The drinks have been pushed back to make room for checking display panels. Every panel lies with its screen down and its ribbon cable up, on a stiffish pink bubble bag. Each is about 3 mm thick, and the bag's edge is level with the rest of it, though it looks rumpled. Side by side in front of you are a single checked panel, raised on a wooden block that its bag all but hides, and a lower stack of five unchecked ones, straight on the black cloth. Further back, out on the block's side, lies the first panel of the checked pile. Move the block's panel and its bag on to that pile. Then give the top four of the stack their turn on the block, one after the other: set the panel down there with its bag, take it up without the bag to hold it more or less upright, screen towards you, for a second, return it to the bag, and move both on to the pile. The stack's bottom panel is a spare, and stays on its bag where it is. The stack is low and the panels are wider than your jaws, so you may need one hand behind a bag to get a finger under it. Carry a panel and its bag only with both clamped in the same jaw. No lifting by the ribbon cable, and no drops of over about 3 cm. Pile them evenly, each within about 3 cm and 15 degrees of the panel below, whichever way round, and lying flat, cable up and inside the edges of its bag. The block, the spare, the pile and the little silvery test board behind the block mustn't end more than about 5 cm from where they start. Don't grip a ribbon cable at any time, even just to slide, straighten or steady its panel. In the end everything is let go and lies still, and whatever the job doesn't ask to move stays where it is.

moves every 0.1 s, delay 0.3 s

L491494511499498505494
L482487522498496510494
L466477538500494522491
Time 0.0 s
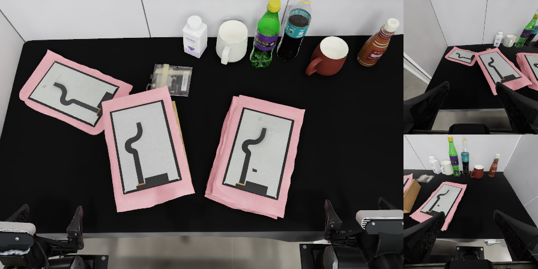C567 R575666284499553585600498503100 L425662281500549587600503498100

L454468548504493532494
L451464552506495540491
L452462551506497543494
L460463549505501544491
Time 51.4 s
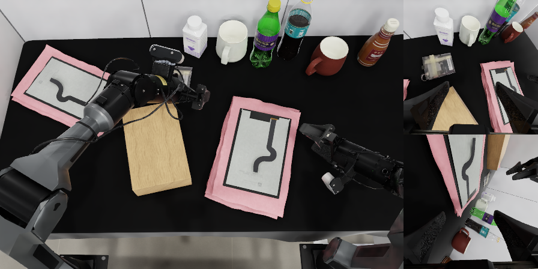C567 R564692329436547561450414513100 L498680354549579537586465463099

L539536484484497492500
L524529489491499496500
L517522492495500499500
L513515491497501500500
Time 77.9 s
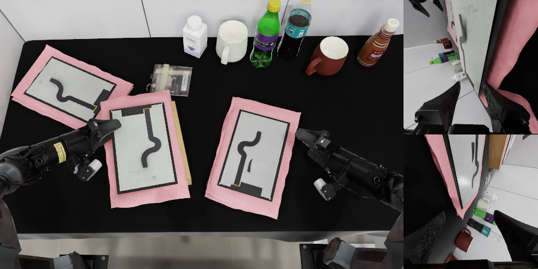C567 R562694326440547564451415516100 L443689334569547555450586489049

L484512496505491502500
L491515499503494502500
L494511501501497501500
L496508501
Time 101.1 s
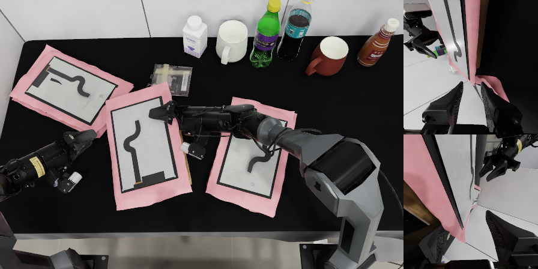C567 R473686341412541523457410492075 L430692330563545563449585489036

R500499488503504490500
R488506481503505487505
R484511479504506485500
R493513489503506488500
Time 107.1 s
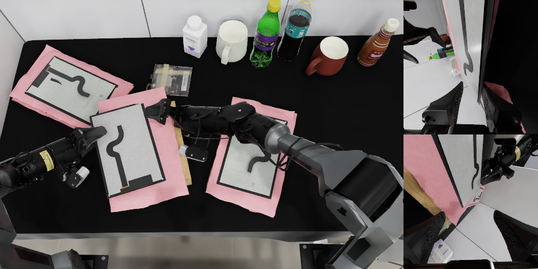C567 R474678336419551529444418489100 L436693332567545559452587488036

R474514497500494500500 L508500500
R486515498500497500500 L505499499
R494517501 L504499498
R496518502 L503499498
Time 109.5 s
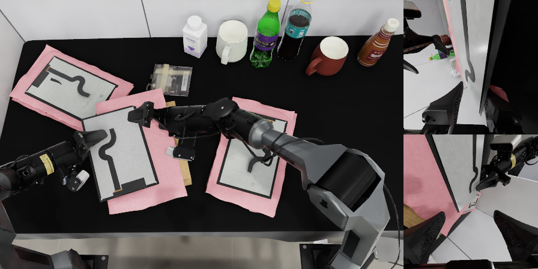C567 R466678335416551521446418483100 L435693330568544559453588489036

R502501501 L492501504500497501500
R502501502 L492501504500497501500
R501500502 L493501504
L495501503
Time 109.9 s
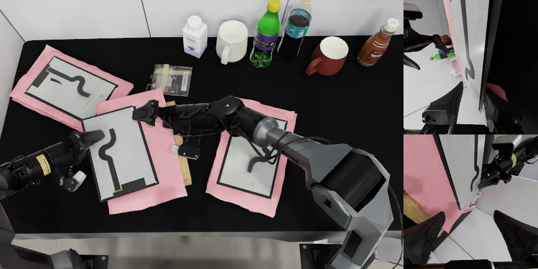C567 R467678335416551521446418483100 L434693330568544559453588488036

L496501503
L497502502
L498501502
hold
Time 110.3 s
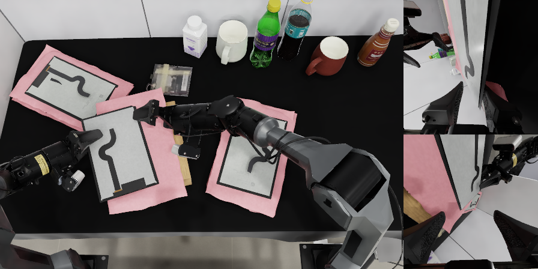C567 R467678335417551521445418484100 L433693330567544560453588488036

hold
hold
hold
hold
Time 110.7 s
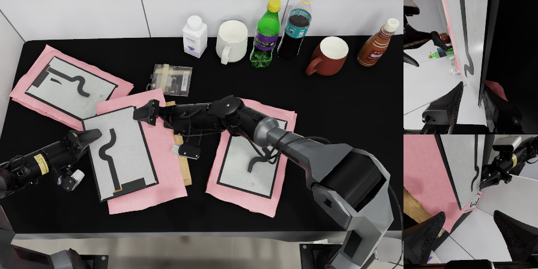C567 R467678335417551521445418484100 L433693331566544560453587488036

R514490506502503501500 L497500497
R527481511503505502500 L493500494
R551478518503508502500 L493497494500500500487
R568481522503510501500 L497494494500502499487
R580490520502511499500 L502487495501502497480
R584497516501510498500 L504481496502501496486
R584505508500510498500 L506478497503501497482
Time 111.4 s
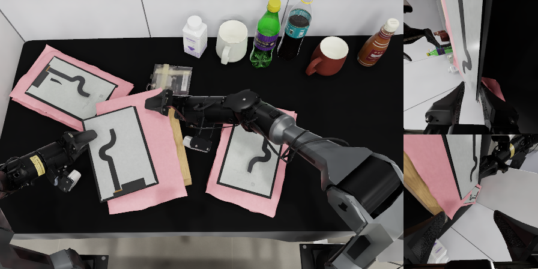C567 R481671342417548529446417486100 L429693330565545562453587486024

R584510502499509498500 L507477497503501498488
R583515494498510498500 L509479497503501500492
R583517489498510499500 L509483497502501502494
R580522480498511500500 L506485497501500502495
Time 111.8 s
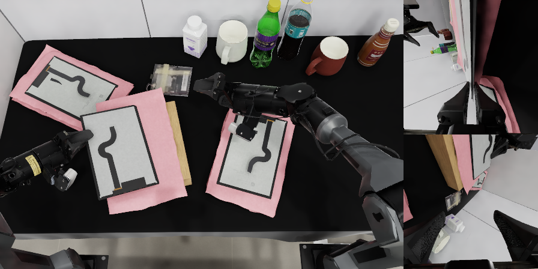C567 R506670348422549540444417492100 L430688330566541563457589486008

R577525473498511501500 L503485497501499502500
R571530465498512503500 L502482497501498502500
R566532461498513505500 L502476498501497500500
R552537461500513506500 L503480498
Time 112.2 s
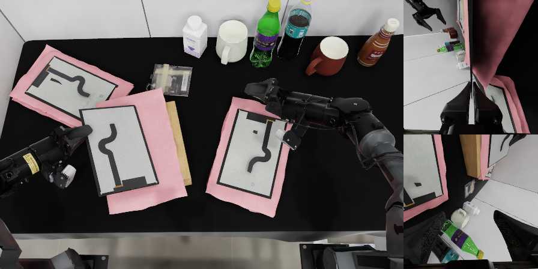C567 R538676345430551550443418504100 L431681330565539565459590487003

R540541463502512506500 L504487498
R522538473502509503500 L504494497
R510534482501506502500 L504495497
R502522491500503501500 L504495497
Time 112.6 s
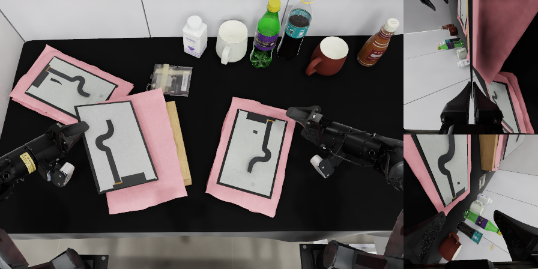C567 R559687333436549560449415514100 L431676330562539568458590486003

R500512496 L504495497
R498505498 L504496498
R498504497 L503497498
R497504497 L503498499
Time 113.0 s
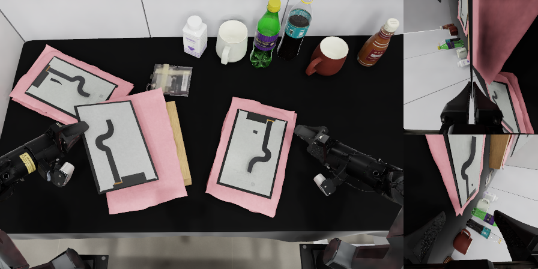C567 R562695329439548563449415515100 L431676330562539568458590486003

R497504497 L502499499
R497503498
R498501499
hold
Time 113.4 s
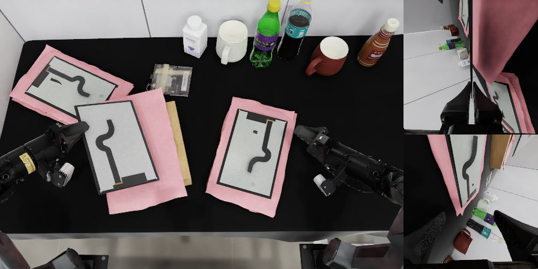C567 R562696329439548563449415515100 L432675330563539567459590487003

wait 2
L508491501497499496497
L515481501495498491497
L527479501486497482497
L534481501478496475497
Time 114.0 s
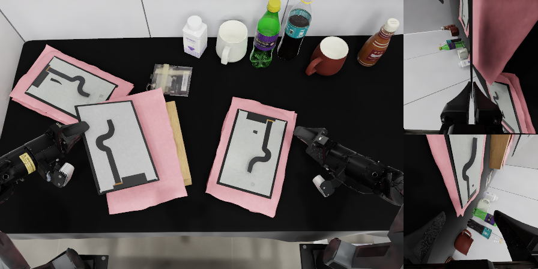C567 R561696329439547563450415516100 L432675330563538567460590486003

L538485500472495471497
L537488499469495470497
L536490498467495471497
L535492497466495473497
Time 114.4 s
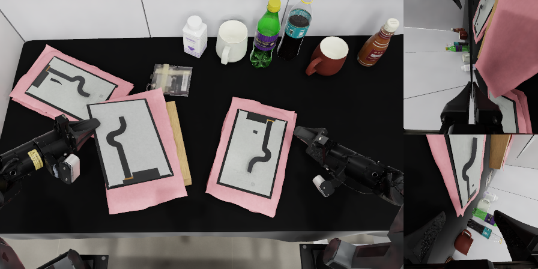C567 R561696329439547563450415516100 L443669329572535561482593468003

L535493496464496474497
L534495495463496476497
L534496494462496477497
L534498494461496478497
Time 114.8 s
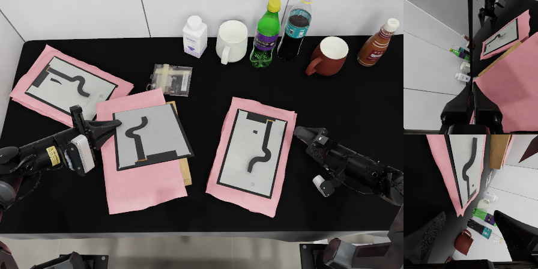C567 R561696329439547563450415516100 L455666327580531552508579440003

L530499494463497481497
L527500495466497484497
L521501497473497488497
L516501498478498491497
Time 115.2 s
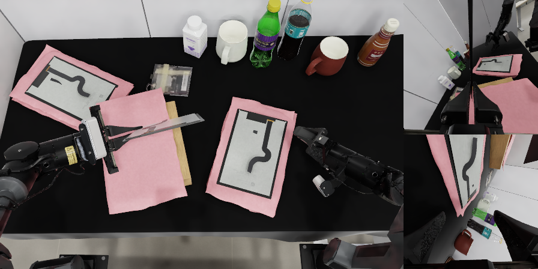C567 R561696329439547563450415516100 L467665323587528541526544414003

L509502502487498495497
L504502504494498498497
L501501506
L499501506
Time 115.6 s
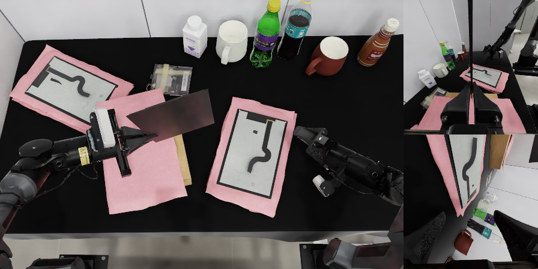C567 R561696329439547563450415516100 L474665320591526533531510405003

L499501506
L499501506
L499501506
L500500504
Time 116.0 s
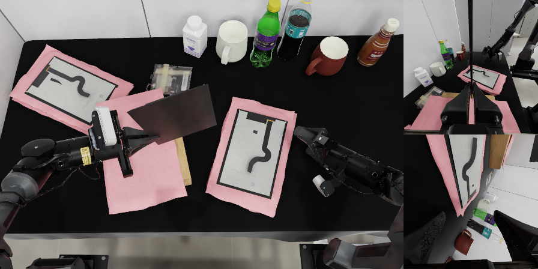C567 R561696329439547563450415516100 L475665320591526532531508405003

hold
hold
hold
hold
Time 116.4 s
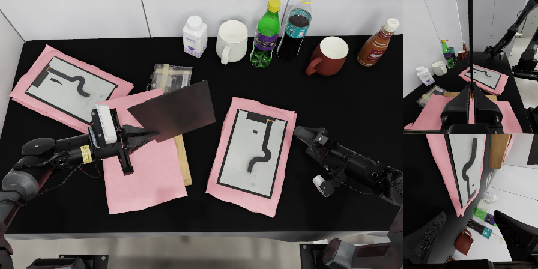C567 R561696329439547563450415516100 L475665322590526534533508406003

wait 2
L495501503508500503497
L491501506515501506497
L484502511525502511497
L478504514532502514497
L475505516536502518497
L474507515537503520497
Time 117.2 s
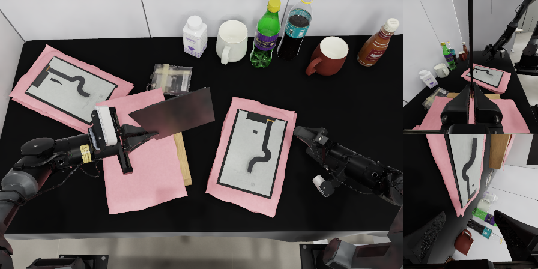C567 R561696329439547563450415516100 L473665323589527536530523408003

L473508514536503521497
L472509513535503522497
L471510513535504523497
L470511512534504524497
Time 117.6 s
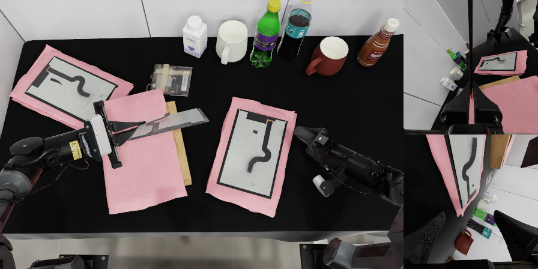C567 R561696329439547563450415516100 L465666328585528545518564425003

L469513511533504525497
L469515510532505526497
L469519509529505525497
L470522508526505525497
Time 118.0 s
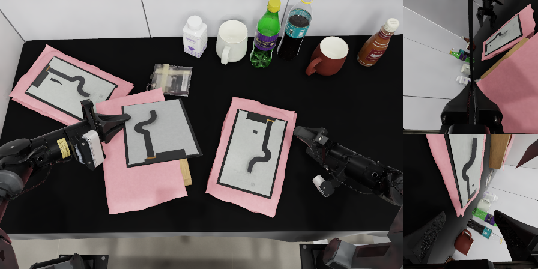C567 R561696329439547563450415516100 L455668332579531553494590457003

L476527504516505519497
L481532500508504513497
L489530497501502507497
L495525496499501503497
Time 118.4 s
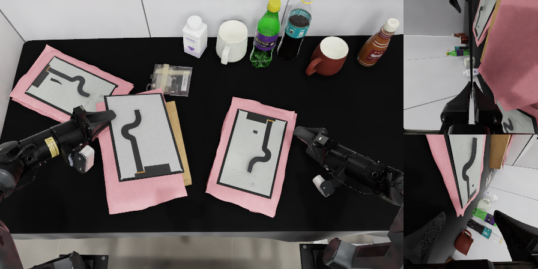C567 R561696329439547563450415516100 L446673336572535560466593487003

L498520495498500501515
L498518496497500501515
L498518496496499504527
L498521495496499507518
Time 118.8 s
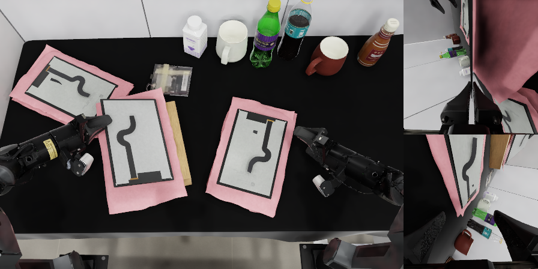C567 R561696329439547563450415516100 L443681336571538559459591491006

L498524495495499508515
L499526494495500508507
L498518494496500505514
L497511493497501503511
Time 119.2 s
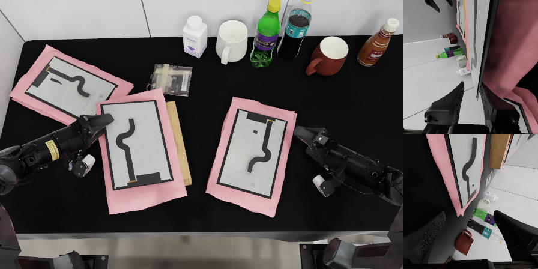C567 R561696329439547563450415516100 L442685336568542559455588489036

L494507492497501502506
L491506491497501501500
L483505490497500500500
L477504489
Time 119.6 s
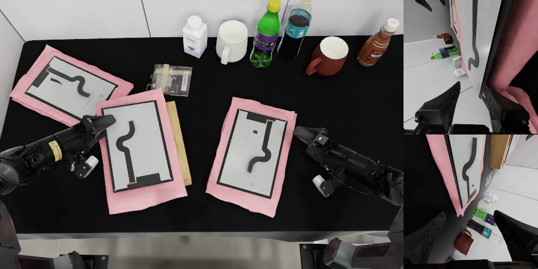C567 R561696329439547563450415516100 L442687336567545559452587488049

L475507489501495499500
L476510488504491499500
L485519489503493499500
L493523491500497499500
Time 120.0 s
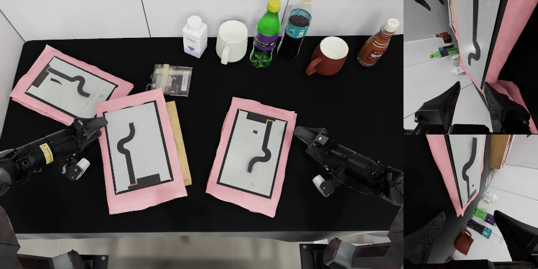C567 R561696329439547563450415516100 L435687335565545561452587488049

L499519493
L501513493
L502508493
L502507493
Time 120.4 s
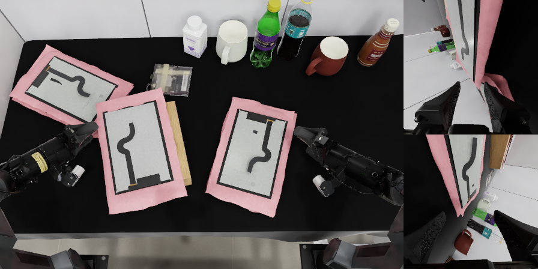C567 R561696329439547563450415516100 L430691333561542567452587489049

L502507493
L502506494
L502504496
L501502497
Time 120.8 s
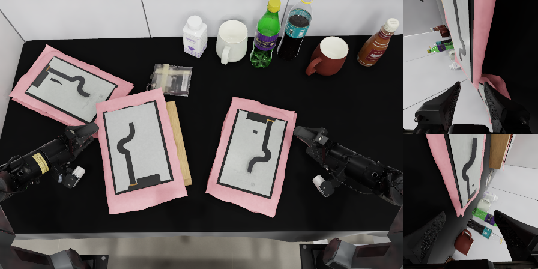C567 R561696329439547563450415516100 L430692333561542567453587488049

L501501498
hold
hold
hold
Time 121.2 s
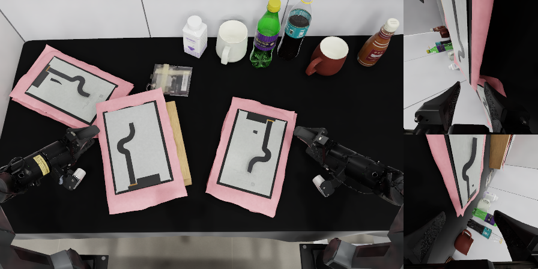C567 R561696329439547563450415516100 L431693332562543566453587487049

hold
L515504501500500500506
L530508501500500500506
L537507504501499501512
L535504508501498502509
L518499508501498502483
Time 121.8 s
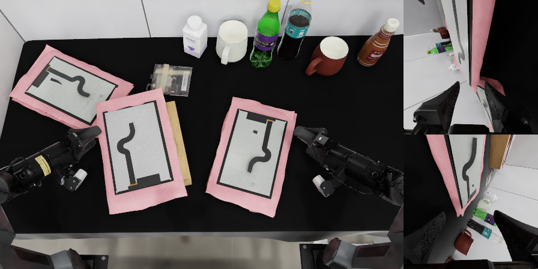C567 R561696329439547563450415516100 L435694331563542565454588487054

L503494505501498502479
L496485503502498501476
L497475503502499498486
L501470504503499496479
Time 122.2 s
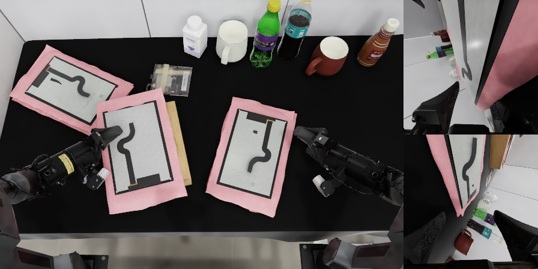C567 R561696329439547563450415516100 L444696333563543564454588486049

L504467505503499495485
L507468505504500495476
L509470506504500495482
L508480506502499498490
